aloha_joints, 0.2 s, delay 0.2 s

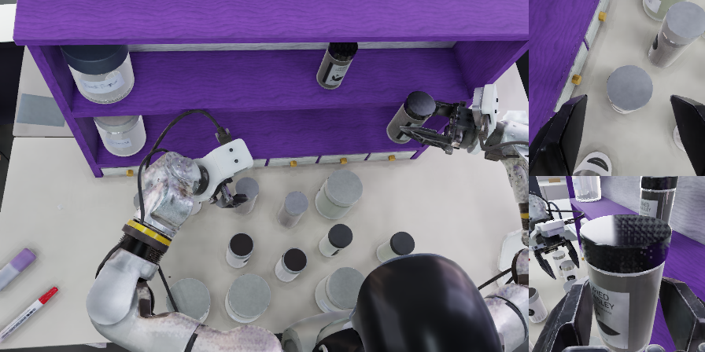R joints -50 -75 22 15 72 17 63, 342 -148 280, 40 90 -16, 91 -41 -1, 43. L joints -54 67 -36 -5 -39 43 -58, 309 113 130, 21 -64 -74, -95 -32 1, 59. Camera 13 201 859, 38 -17 -91, -12 -98 13
[-0.943, 1.171, -0.622, -0.091, -0.673, 0.753, -1.018, 0.73, -0.876, -1.316, 0.390, 0.268, 1.249, 0.300, 1.096, 0.52]

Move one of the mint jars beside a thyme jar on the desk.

[-0.992, 1.181, -0.693, -0.093, -0.611, 0.783, -1.062, 0.72, -0.925, -1.351, 0.359, 0.200, 1.310, 0.393, 0.955, 0.00]
